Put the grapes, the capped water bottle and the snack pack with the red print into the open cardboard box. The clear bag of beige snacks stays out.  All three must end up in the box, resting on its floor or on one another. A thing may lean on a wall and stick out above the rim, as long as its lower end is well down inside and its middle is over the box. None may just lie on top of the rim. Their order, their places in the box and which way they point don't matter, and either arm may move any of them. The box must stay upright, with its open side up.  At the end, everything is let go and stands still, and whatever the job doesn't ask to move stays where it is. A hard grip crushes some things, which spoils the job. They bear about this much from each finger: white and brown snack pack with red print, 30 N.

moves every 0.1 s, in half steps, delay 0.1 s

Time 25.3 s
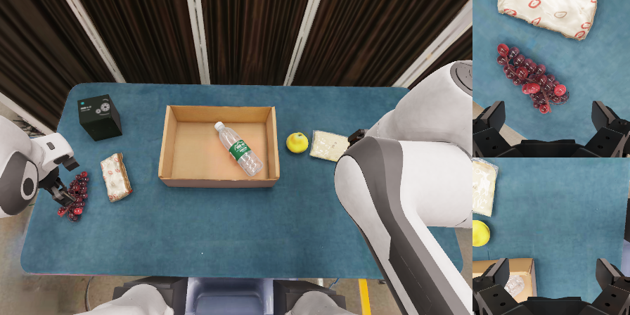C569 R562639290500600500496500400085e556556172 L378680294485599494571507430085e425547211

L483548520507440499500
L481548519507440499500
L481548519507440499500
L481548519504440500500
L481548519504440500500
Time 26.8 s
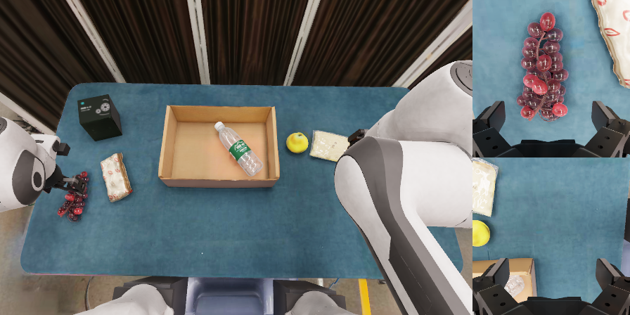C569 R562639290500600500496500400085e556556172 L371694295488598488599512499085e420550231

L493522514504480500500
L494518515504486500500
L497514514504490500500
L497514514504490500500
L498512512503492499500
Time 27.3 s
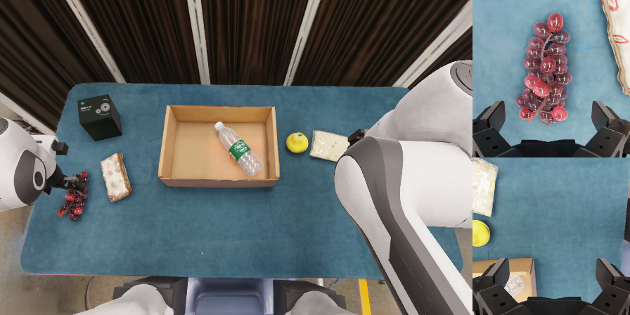C569 R562639290500600500496500400085e556556172 L370696295488598488599513504085e420551233

L499512511503492499500
L498510508
L499506506
L501502503
hold
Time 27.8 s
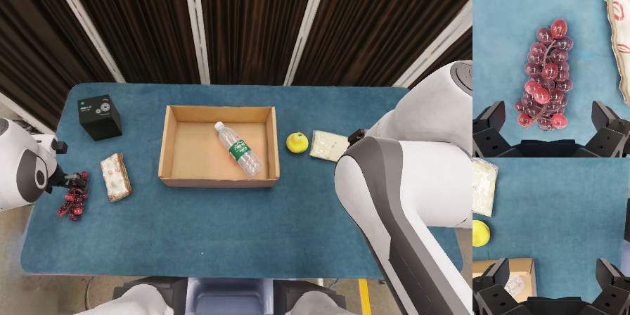C569 R562639290500600500496500400085e556556172 L370698296488599488599513508085e419552236

L504496502
L504496500
L504496500
L503496499
L501496498
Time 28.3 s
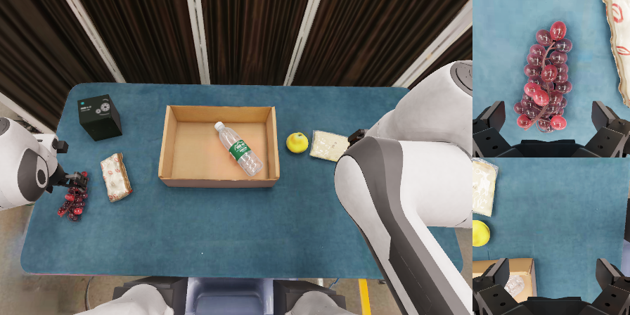C569 R562639290500600500496500400085e556556172 L370698297488599488599513508085e419552236

L500496496
L500496496
L500496496
L502496496
L501498498
L503498499
L500512496
L499528493
L496548491
L493564492
L492570494
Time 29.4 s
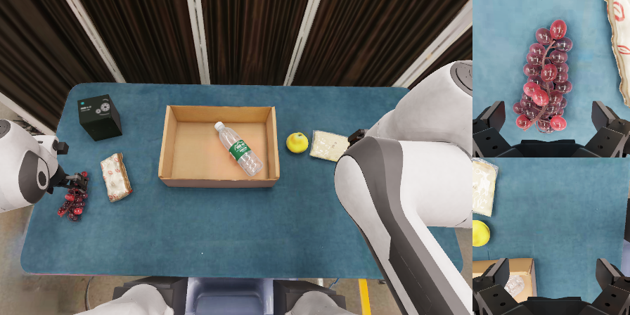C569 R562639290500600500496500400085e556556172 L370700296488599489599513508085e419552238

L491560495
L490554497
L489546499
L487540503
L486538502
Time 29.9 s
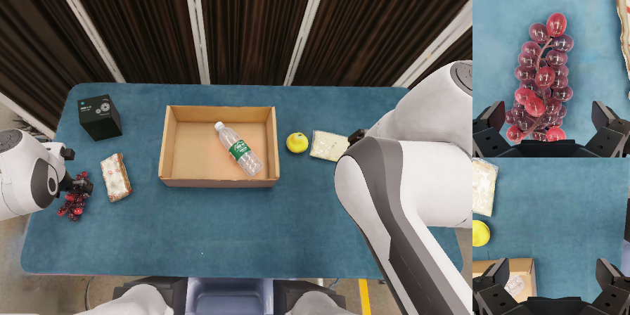C569 R562639290500600500496500400085e556556172 L370707295489599489599513509085e417555244

L485534503
L485534503
L485536503
L485536503
L485532503
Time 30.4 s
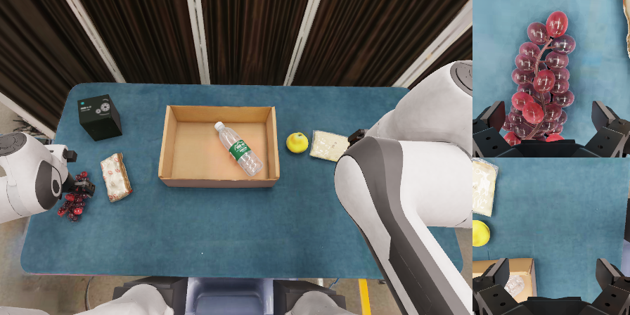C569 R562639290500600500496500400085e556556172 L370710295488599489599513509085e416556247

L487526504
L487522504
L488518505
L489518503
L489518503
